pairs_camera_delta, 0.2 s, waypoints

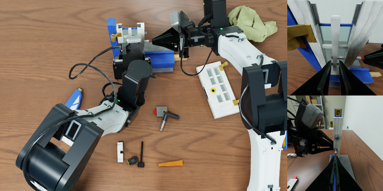R 36 -157 859, -99 10 11, -5 -94 35, 0. L -36 -137 864, -6 -79 61, 100 -6 2, 17. Camera 901, 0 -34 -94

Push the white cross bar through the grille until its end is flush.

R: position x=-2 y=+0 z=+0 rotation rx=+0.1 ry=+0.0 rz=+0.1 | L: position x=+1 y=+26 z=-19 rotation rx=-0.1 ry=+0.1 rz=+0.1 grip=-2
